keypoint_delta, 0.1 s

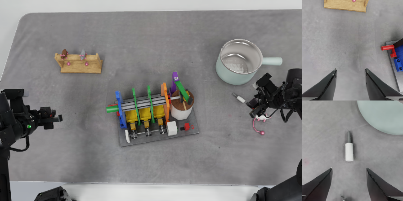R 344 809 361, -30 88 38, 77 -1 63, 42. L -325 652 259, 10 80 59, 99 -12 0, 33. Camera 866, -3 91 41, 100 3 0

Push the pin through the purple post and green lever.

R502505502489496497494498506 L500500500504499500495500500
